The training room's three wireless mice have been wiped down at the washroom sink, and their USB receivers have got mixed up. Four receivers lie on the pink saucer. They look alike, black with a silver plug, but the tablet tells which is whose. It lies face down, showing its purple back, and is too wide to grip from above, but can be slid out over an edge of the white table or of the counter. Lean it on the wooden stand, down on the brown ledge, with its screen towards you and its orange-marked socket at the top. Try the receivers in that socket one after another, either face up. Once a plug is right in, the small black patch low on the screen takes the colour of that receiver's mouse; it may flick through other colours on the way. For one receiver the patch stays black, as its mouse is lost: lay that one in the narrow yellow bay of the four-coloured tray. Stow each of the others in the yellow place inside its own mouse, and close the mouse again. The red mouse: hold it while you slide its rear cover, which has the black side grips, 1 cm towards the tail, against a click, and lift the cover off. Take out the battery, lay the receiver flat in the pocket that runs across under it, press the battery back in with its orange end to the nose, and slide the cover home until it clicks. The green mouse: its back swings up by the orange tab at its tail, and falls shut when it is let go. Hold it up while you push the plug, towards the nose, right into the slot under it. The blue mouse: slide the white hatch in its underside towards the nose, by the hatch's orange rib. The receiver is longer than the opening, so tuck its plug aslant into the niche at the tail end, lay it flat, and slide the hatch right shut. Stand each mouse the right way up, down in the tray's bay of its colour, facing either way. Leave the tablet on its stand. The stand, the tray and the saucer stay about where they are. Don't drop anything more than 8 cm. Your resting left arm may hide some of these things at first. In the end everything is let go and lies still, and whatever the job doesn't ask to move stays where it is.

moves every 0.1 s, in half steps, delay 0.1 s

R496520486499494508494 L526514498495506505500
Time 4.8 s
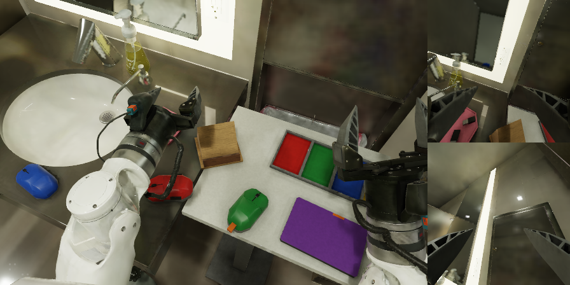C556 R558582323485432572599493514085e533661205 L479623368529513595593473475086e436664240

R494540471498486514493 L554530494489510510500
R493552467496484517500 L566536494487512510500
R499536480498490510500 L544522498491508505500
R499536480496490511492 L542522496491508505500
R496542470496488515492 L555530490489510508500e507496523
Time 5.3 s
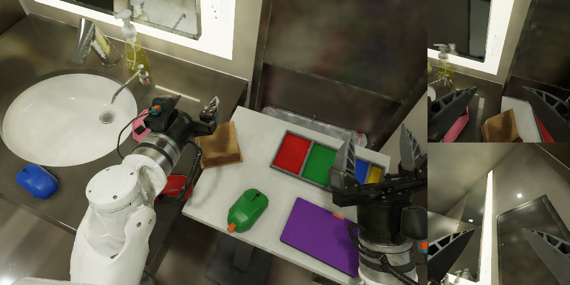C556 R556590317484431571597504525077e529659198 L490630367535523591593477470086e439663244

R495552466494486517500 L567534486487510508500e510496527
R497536480496490513500 L543522492493506507500
R497536480494492513493 L545520491491508507500
R494542473494488517493 L555530488487510508500
R494552471492486517500 L566532484487512508500
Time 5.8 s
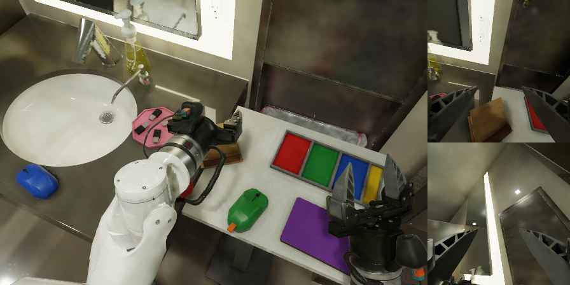C556 R555600309485432571592517535067e525655190 L504637364540534585592480466086e441662250

R497538482494490511500 L541524490491506507500e477492548
R497536482492492511493 L541520488491506509500e483488551
R494542475492490517493 L552526484487510510500
R494552473491488520500 L564530480485512510500
R498536484492492511500 L541520488489506508500e500484542
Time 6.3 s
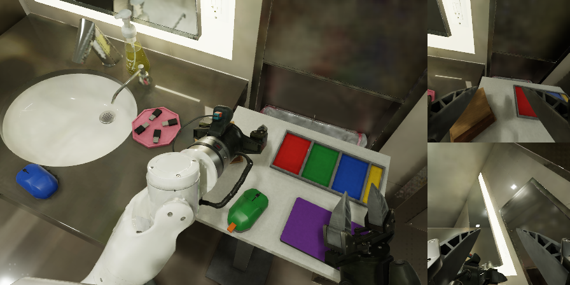C556 R553610303487434574585531543059e522650182 L517644360543547577590482460086e440659262

R498536484492492511493 L542518484489506510500e506480544
R495542477490490518493 L550526481486508512500
R494552475487490520500 L565528472484512513500
R496534484492494511500 L538520484489506510500e511478537
R498532484490494512494 L536516483489506510500e521478531
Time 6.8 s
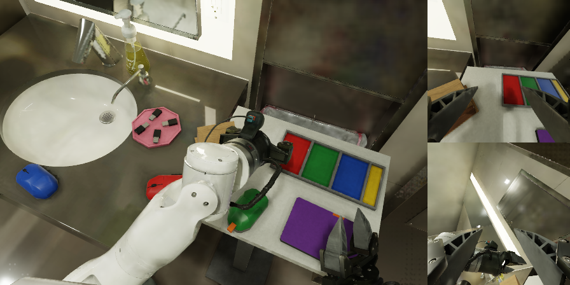C556 R552620298489439578576545546053e519645176 L530650354544560567588484456086e445654272

R497540478488492518494 L547522473484508513500
R494550475487492518500 L561524463482510513500
R496532486492494511500 L536516481489504510500e520474529
R498532486490496512500 L531514475490502512500e459420609
R495540481486494516500 L537516464486504516500
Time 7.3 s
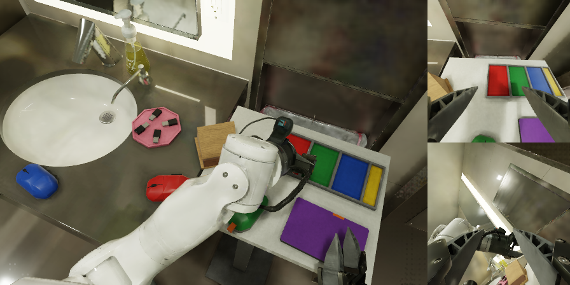C556 R551629293492445583567558546047e518640172 L542655346542572555587485453086e452646280

R496550476485492520500 L539512466487504522500
R498530486492496513500 L525508480492502513500e508410557
R496528486490496512494 L519504479494500513500
R495536482486494516494 L528512457488500518500
R497546478485496518500 L542508445487502518500e559404516
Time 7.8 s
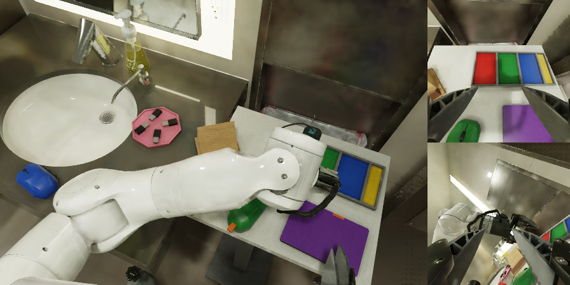C556 R550638289494452588556571542044e516634168 L551658336533583544587491452086e451621300

R498532486490498512500 L523504474494498513500e536428511
R498530486490498512500 L516502473494498513500
R498538484488496516500 L525506452488498516500
R495546481485496518500 L536506440487498518500e571428475
R496530486490498512500 L518504471494496513500e544440483
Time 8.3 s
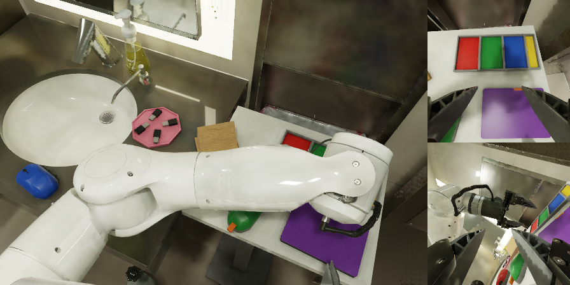C556 R549647285497462592544582536042e515629164 L559660322522591534588497452086e464605300

R497540482486498516500
R496558474478496528500 L495500509
R493570469474496530500
R494568471476498528500 Le497460505
R495542482484500516500 Le497450505
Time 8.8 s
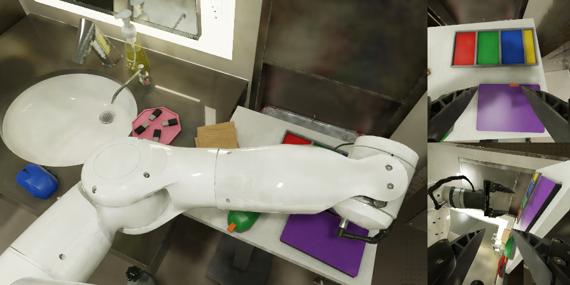C556 R548660279501477597525594522042e515623161 L561660320518593533588500453086e469598298

R496534484486500514500 L496496511
R495538482485500518500
R495540482487500518500
R498524488491500509500 Le498456500
R499520490493500507500 Le498454498
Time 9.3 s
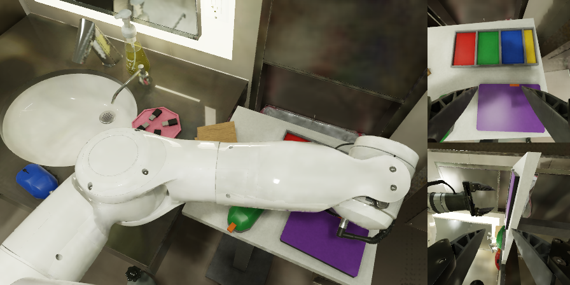C556 R547670275503490599511599510042e514619159 L561660320518593533588500453086e469593299

R499522490491500509500e488496502 L497498508
R499522490491500509500e486496502
R501516492495500507500
R499514494495500507500
R499514494495500505500 Le500478498
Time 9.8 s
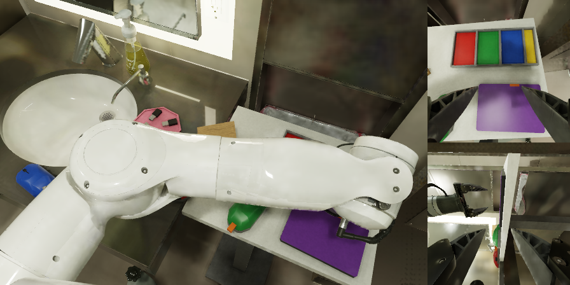C556 R547674273503496600504600504042e512618159 L560660320517593534588500453086e469588299

R499512494495500505500 Le500480498
R499512494495500507500
R499510494497500505500
R499506496
R500504498
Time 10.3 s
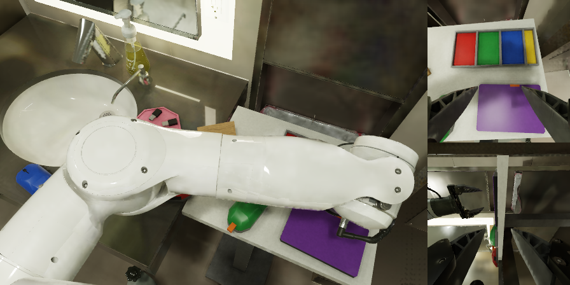C556 R547677272503500600501600500042e512617159 L560660320517593534588500453086e469586298

hold
hold
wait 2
L510526511
L521552521
L515548518
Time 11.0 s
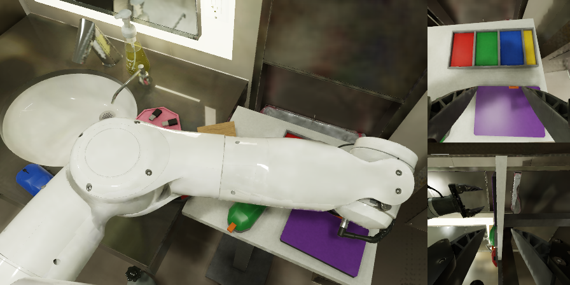C556 R547677271503500600500600500042e512617159 L562663322518592534588500453086e470587298

L508542513
L510546513
L503546506
L498536500
L493520491
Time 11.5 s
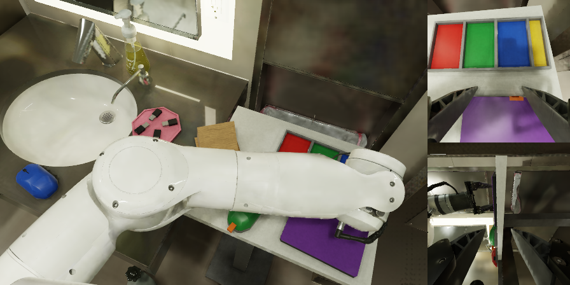C556 R547677271503500600500600500042e512617159 L565674324518593534588500453086e474593296

L489508481
L485504470
L482502462
L482502458
L484500460
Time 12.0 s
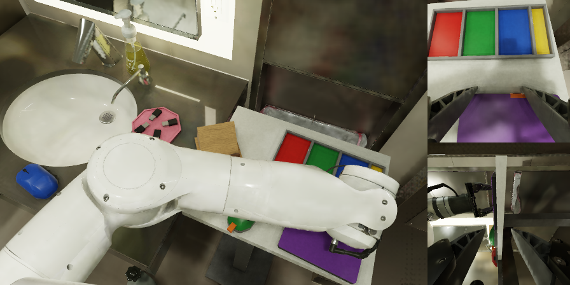C556 R547677271503500600500600500042e512617159 L562676319517592534589500454086e471593297

L490500473
L493500477
L489500481
L491502479
L491502481
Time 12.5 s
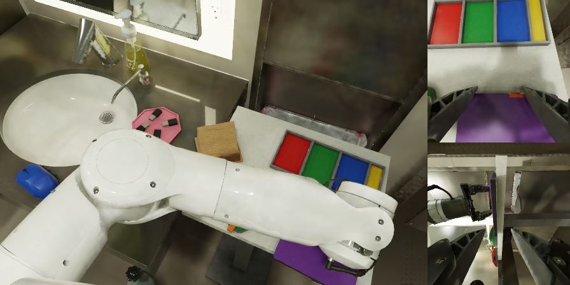C556 R547677271503500600500600500042e512617159 L559676312518592534589500454086e469593299

L494500487
L492500489
L492500487
L492502485
L494502489
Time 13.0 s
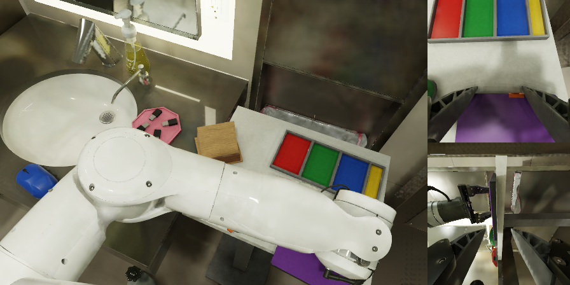C556 R547677271503500600500600500042e512617159 L558676309518592534589500453086e469593299

L497500494
L497500496
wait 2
L501472506
L504444516
L509446521
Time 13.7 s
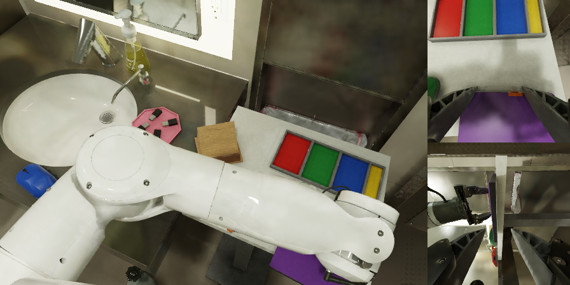C556 R547677271503500600500600500042e512617159 L558672308517593533588501453086e467592300

R500496516500498500500 L503460534496500486500
R501490532500494500500 L497462547490500473500
R500484540502492500500 L490468556489498467491
R502486540502494500500 L492480544489500465491
R502492542 L487488538489498465490
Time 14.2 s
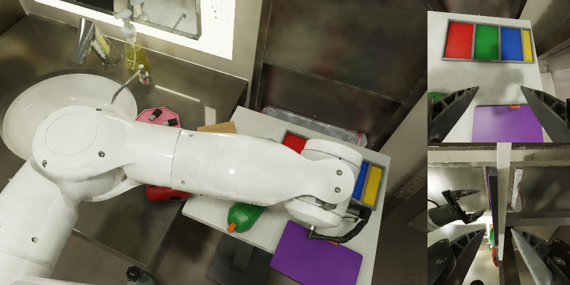C556 R546676277499500600499600500042e514620160 L558662320535590528587480454080e453590306

R502494542 L483488539491498465494
R500494540 L479488535493498465493
R500494538 L475486534493498465495
R500494530 L472484528493498465493
R499496522 L468484527495496464495e407552483
